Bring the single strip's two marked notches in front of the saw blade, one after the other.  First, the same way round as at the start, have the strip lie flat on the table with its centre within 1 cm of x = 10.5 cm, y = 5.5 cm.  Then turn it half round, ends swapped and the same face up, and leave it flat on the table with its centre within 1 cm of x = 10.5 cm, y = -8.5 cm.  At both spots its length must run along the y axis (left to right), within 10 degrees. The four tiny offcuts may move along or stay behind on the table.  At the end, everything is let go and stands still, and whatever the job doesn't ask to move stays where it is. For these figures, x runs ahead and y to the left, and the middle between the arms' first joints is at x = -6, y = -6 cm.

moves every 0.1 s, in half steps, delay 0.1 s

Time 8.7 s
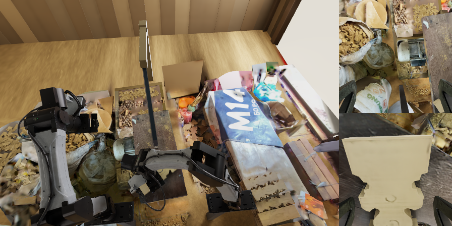C555 R473730313502600501439501580091 L412658347495588548600501509098

R498502496
R498502499
hold
hold
hold
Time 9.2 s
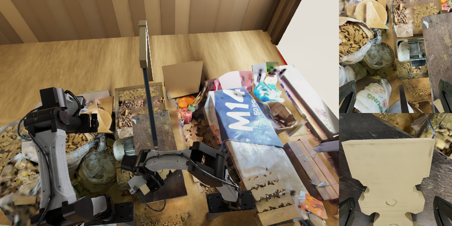C555 R473730313501600501439500579091 L412658347495588548600501509098

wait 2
R503500500500500500460
R503500500500500500460
R500498500500500500476
R500498500500500500483
R500498500500500500483
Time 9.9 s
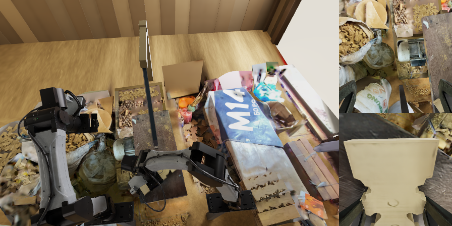C555 R473731313501600501439500579066 L412658347495588548600501509098

R500498500500500500483
R500488500
R500478500
R500466500
R500456500
R496456502
R496462502
R496468502
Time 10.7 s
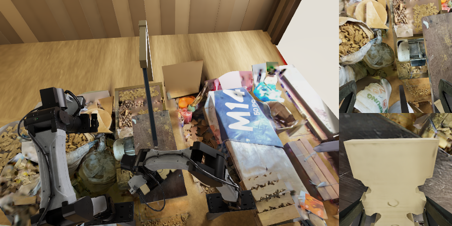C555 R474729312503600500439502579066 L412658347495588548600501509098

R496472502
R493472502
R493472502504500505490
R493474502504500505490
R495478504
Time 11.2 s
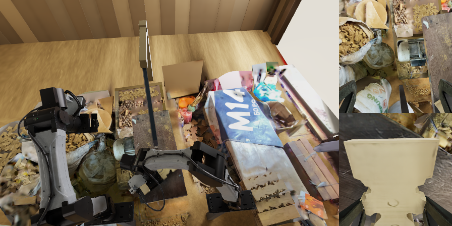C555 R474727312503600500439502579066 L412658347495588548600501509098

R496484502
R498492503
hold
hold
hold
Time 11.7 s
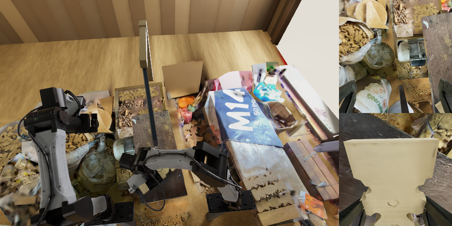C555 R473725312502600500439501579066 L412658347495588548600501509098

R487502500500508500490
R476502499500518500490
R454502501500532500490
R442514504498546496490
R439528512496554492490
R444536521496560489490
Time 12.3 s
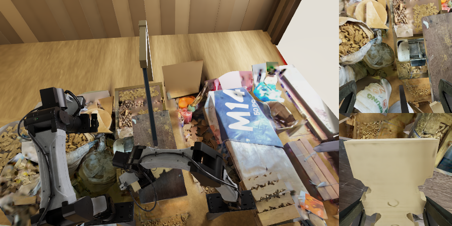C555 R462721314496600502453497588066 L412658347495588548600501509098

R454534528496558489490
R463532532496554489490
R474532531496546489490
R491534526496536489490
R500540523497528488490
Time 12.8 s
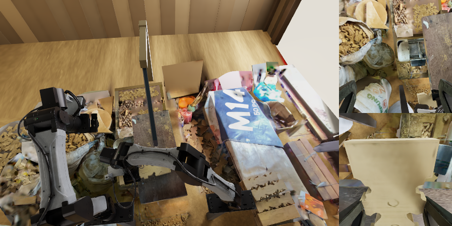C555 R451722318496600502479497598066 L412658347495588548600501509098

R501544518497522488490
R496546519496518489490
R496548519497516490490
R497546520496514492490
R498544519496512492490
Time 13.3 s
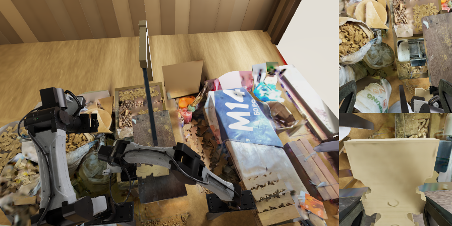C555 R449724321499600501488499599066 L412658347495588548600501509098

R499546514498510493490
R503548512498508493490
R507546508498506493490
R505544506498504493490
R507546508498504493490
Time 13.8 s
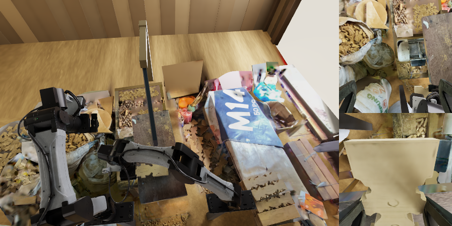C555 R449725321499600501489499599066 L412658347495588548600501509098

R507544508498504493490
R505544506498504493490
R506544509498504493490
R505540506498504493490
R505530506498504496490
R500512503
hold
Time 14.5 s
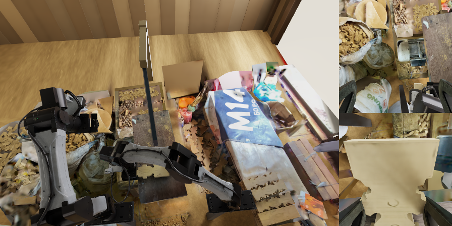C555 R450731322502600500491500600066 L412658347495588548600501509098

R497496500
R497496500
R497496500
R497496500
R497496500
R497496500
R497496500
R497496500
R497496500
R498496499500500500517
R500496500500500500517
R500496500500500500514
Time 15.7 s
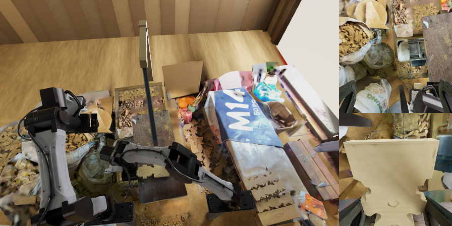C555 R449731322501600500492500600081 L412658347495588548600501509098

R503496500
R504496498
R503496500
R504486498 L507510500499494494492
R504474498 L513520502497488488492
R514450488 L523534502496478479495
R521428478 L533540502495472474500
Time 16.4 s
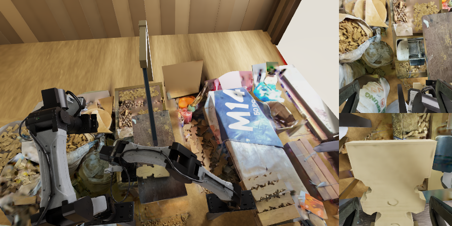C555 R450729322502600500492500600081 L413661347496589546599498513091

R525424476 L532534501496472475500
R539422464 L533530500498470473500
R551432448 L533530500496466472500
R555452443 L531528498498470473500
R554464441 L535534496495468474500
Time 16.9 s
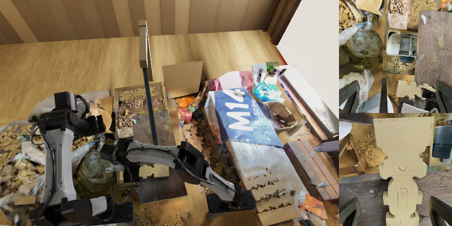C555 R458717316503600500492500600081 L419670347503592539593483532091

R554474441 L539538494493464472500
R546482452 L535530494495470476500
R542480451501500506500 L533530492494466475500
R541482448501498508500 L533534492492464474500
R540486453501498508500 L532530491492468477500
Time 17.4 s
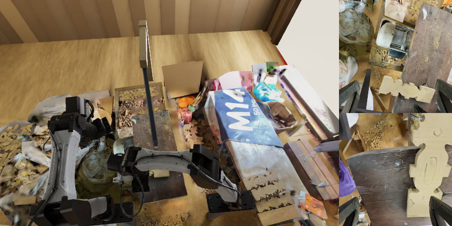C555 R469715307505600500492500600081 L424678346508593535584475549091

R543486450500498510500 L534534488491466478500
R542486447500498513500 L534534485490464477500
R544490451499498512500 L531532486490468480500
R545488446499496514500 L529532484489466482500
R546488445498496516500 L530532483487466480500
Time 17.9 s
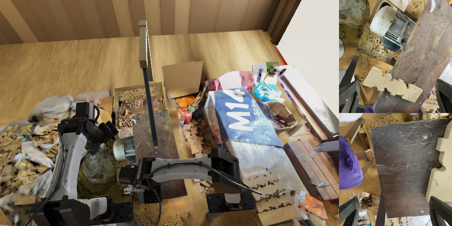C555 R481712296501600501489499599081 L430686343513595529568470567091

R550490443496496515500 L532534481487466480500
R551486441496494515500 L530534477486466482500
R551486441495494516500 L530534477486466482500
R557486440495494516500 L529534474485466484500
R560480440495494516500 L528534473485464484500
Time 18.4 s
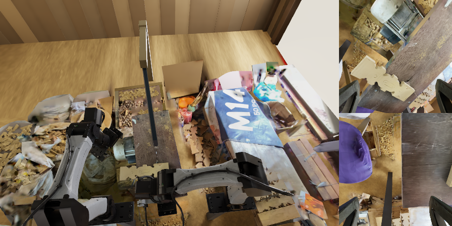C555 R493710286494600500484499599081 L435694340517596523553471580091

R559476441495494516500 L529536472484464485500
R560474443495494516500 L527536470482464484500
R540484463497498510500 L521522478486472489500
R542478467497498508500 L518522476486472489500
R547470468497498508500 L520526473484472491500
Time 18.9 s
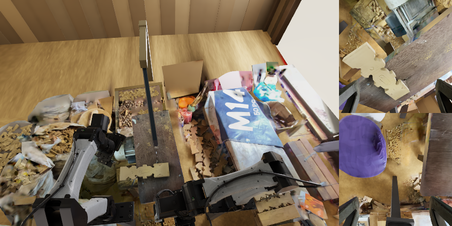C555 R503704276483599496479500598081 L439700337520596519536475590091

R563460462498494509500 L524536465481468488500
R552470474500496507500 L519526472484476491500
R545462484502500504500 L518524473484474491500
R540456487504502501500 L517524470483472492500
R538442483503500502500 L519530464480472493500
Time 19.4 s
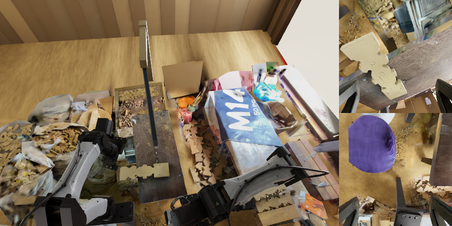C555 R513697269480598494474500597081 L442706333523596514521482596091

R528440486500500507500 L517524468483474492500
R521450496501502506500 L515524466484474495500
R516462502 L515524466484472495500
R510468500 L515524464482474494500
R506470499 L512522467484476495500
